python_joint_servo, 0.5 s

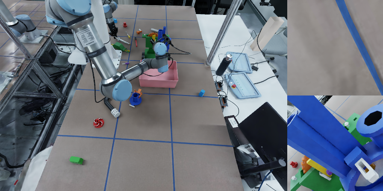R joints 46 -59 82 -5 139 58, 460 -89 245, -9 84 -54, 69 -34 -64, 65. L joints 25 -73 -126 -116 -61 101, 22 339 26, 16 -8 -98, 48 88 0, 23. Camera 420 -1132 1012, -3 57 -82, 100 5 0
right.servo_j([0.802, -1.030, 1.424, -0.081, 2.421, 1.018])
right.gripper.move(0.065)
left.servo_j([0.444, -1.267, -2.197, -2.025, -1.064, 1.760])
left.gripper.move(0.023)

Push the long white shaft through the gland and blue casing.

left.servo_j([0.464, -1.239, -2.251, -1.990, -1.049, 1.743])
left.gripper.move(0.000)
